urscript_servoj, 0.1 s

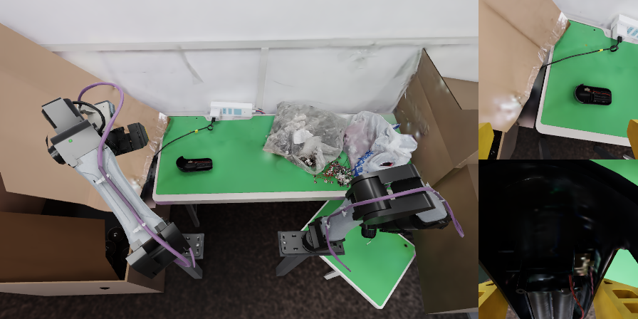R joints -86 93 49 -57 -15 -82, 58 -435 39, 25 20 -95, -7 -97 -22, 55. L joints 40 62 83 -79 25 17, 214 315 319, 64 -2 -77, 19 -96 19, 92. Camera -194 20 899, 51 -2 -86, -3 -100 1
servoj([-1.4947, 1.6282, 0.8583, -0.9907, -0.2648, -1.4247]) # right
rq_move(104) # right
servoj([0.6897, 1.0739, 1.4466, -1.3807, 0.4388, 0.3029]) # left
rq_move(2) # left

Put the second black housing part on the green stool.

servoj([-1.5551, 1.8939, 0.8494, -0.7024, -0.1125, -1.3409]) # right
rq_move(135) # right
servoj([0.7835, 1.1490, 1.5430, -1.4087, 0.1985, 0.1334]) # left
rq_move(0) # left
